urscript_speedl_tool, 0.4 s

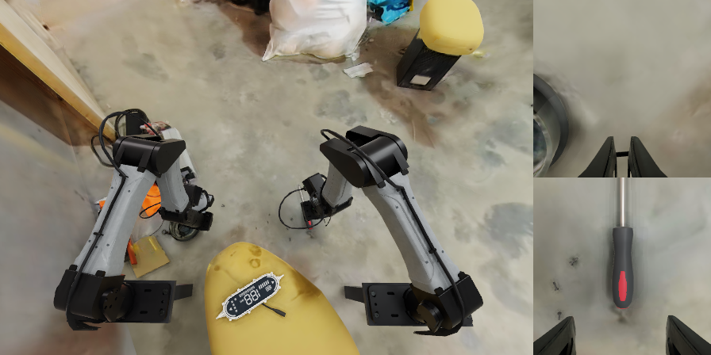R 168 860 227, -5 98 17, 98 2 20, 57. L -239 911 194, 15 99 8, 97 -13 -20, 11. Camera 997, 0 92 39, 100 0 0

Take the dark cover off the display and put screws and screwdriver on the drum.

speedl(in_tool([-0.009, -0.003, 0.050, -0.02, -0.01, -0.01]), a=5) # right
rq_move(105) # right
speedl(in_tool([-0.043, -0.099, -0.024, -0.04, 0.00, -0.24]), a=5) # left
rq_move(241) # left
